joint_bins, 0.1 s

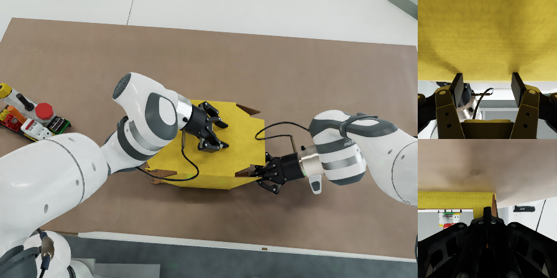R joints 4 0 11 -153 81 116 31, 323 -109 42, -17 86 -48, -98 -18 1, 0. L joints 38 -11 -79 -133 -77 138 -76, 415 -28 136, 5 -69 -72, 100 7 1, 61. Camera 8 1 965, 43 2 -90, 7 -100 2

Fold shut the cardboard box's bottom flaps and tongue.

128 128 128 128 128 128 128 0 128 128 128 128 128 128 128 177
